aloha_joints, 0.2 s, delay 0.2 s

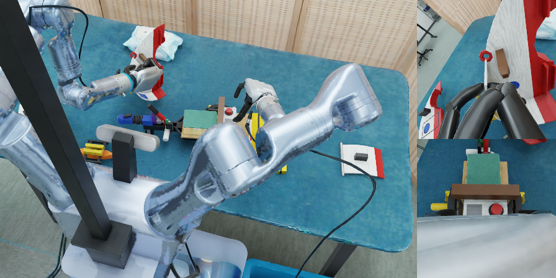R joints 51 -69 8 -102 -45 47 -7, 424 -154 154, -12 67 -73, 98 20 2, 81, tips -13 80 132, -25 147 145, -25 80 84, -39 82 69, -57 80 62. L joints -90 -86 22 -104 14 72 125, 484 178 169, 52 71 -47, 46 -70 -54, 2, tips 21 96 104, 53 102 133, 46 80 85, 53 84 62, 67 80 48. Camera -353 -277 1058, 57 15 -80, 27 -96 1
[-1.574, -1.504, 0.378, -1.815, 0.240, 1.248, 2.190, 0.02, 0.021, 0.096, 0.104, 0.053, 0.102, 0.133, 0.046, 0.080, 0.085, 0.053, 0.084, 0.062, 0.067, 0.080, 0.048, 0.883, -1.208, 0.145, -1.780, -0.778, 0.819, -0.125, 0.77, -0.013, 0.080, 0.132, -0.025, 0.147, 0.145, -0.025, 0.080, 0.084, -0.039, 0.082, 0.069, -0.057, 0.080, 0.062]

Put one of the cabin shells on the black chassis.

[-1.678, -1.515, 0.411, -1.818, 0.231, 1.177, 2.283, 0.00, 0.021, 0.096, 0.104, 0.053, 0.102, 0.133, 0.046, 0.080, 0.085, 0.053, 0.084, 0.062, 0.067, 0.080, 0.048, 1.048, -1.041, 0.161, -1.935, -0.518, 0.817, -0.240, 0.25, -0.008, 0.095, 0.117, -0.025, 0.122, 0.142, -0.025, 0.080, 0.084, -0.039, 0.082, 0.069, -0.057, 0.080, 0.062]
